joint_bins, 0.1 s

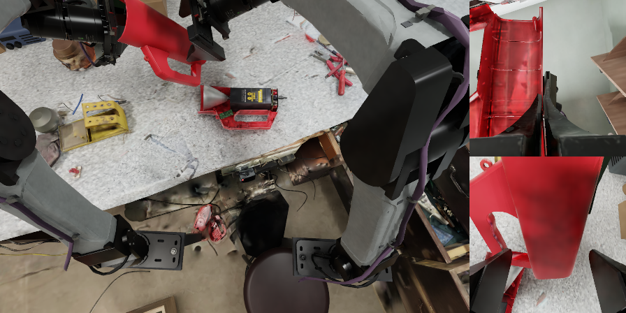R joints 27 122 115 -43 -55 -65, 414 115 203, -5 90 -44, 93 21 31, 86. L joints 16 114 95 -59 62 -87, 434 183 212, 35 -82 -46, 93 24 27, 2. Camera 52 0 543, 31 3 -95, 4 -100 -2

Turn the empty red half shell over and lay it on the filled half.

128 129 130 127 127 127 255 128 128 128 128 128 128 0
